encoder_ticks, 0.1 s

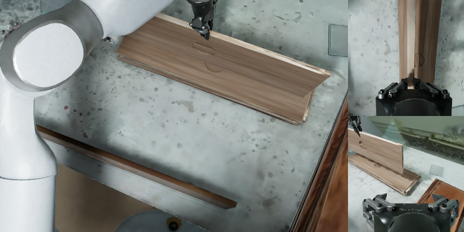R joints -143 49 111 122 54 -32 -50, 295 -458 339, 75 31 -58, 38 -93 -1, 102. L joints 135 84 -77 -51 120 -17 -71, 615 -14 310, -1 -19 -98, 97 -22 4, 15. Camera 135 2 1151, 28 4 -96, 15 -99 0
425,2601,3315,3435,2664,1685,1483,102,3583,3001,1169,1464,3418,1852,1243,15

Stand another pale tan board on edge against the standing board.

425,2601,3315,3435,2664,1685,1483,102,3556,2971,1201,1379,3414,1853,1289,0
